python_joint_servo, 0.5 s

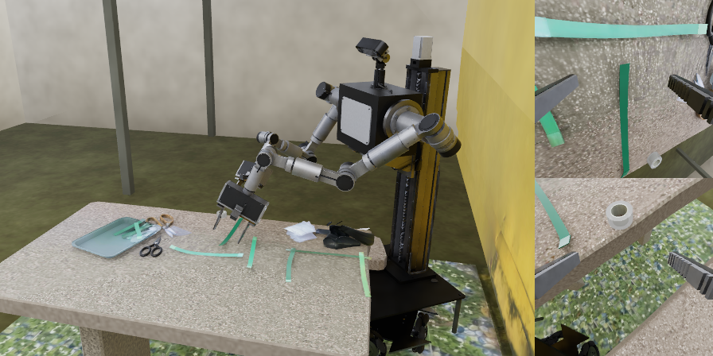R joints 114 -73 -98 -100 31 79 -3, 481 -250 43, 61 29 -73, 34 -94 -9, 92. L joints -134 -119 111 -53 7 79 -89, 617 73 64, 38 -19 -91, 73 -53 42, 92. Camera 1026 1618 851, -32 -88 -34, -94 34 0
right.servo_j([1.996, -1.268, -1.713, -1.744, 0.548, 1.379, -0.060])
right.gripper.move(0.092)
left.servo_j([-2.341, -2.077, 1.939, -0.920, 0.130, 1.374, -1.545])
left.gripper.move(0.092)

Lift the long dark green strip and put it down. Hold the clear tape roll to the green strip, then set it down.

right.servo_j([2.296, -1.286, -1.886, -1.523, 0.572, 1.461, -0.096])
